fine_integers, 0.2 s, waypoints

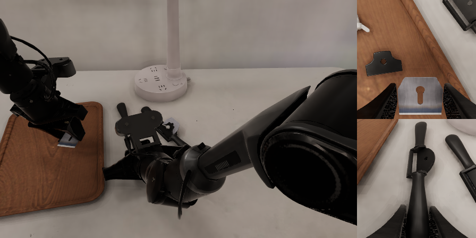R 432 55 12, 79 31 -53, 37 -93 -1, 22. L 444 193 62, 19 -30 -94, -35 -91 22, 44. Camera -5 -20 468, 77 -1 -64, -1 -100 0
43212,5532,1204,-25544,-4796,-14064,2151,44390,19308,6187,28125,-4747,3476,4418

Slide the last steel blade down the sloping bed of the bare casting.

43193,5527,1188,-25546,-4819,-14062,1824,45534,17278,7269,26971,-7600,5038,4030
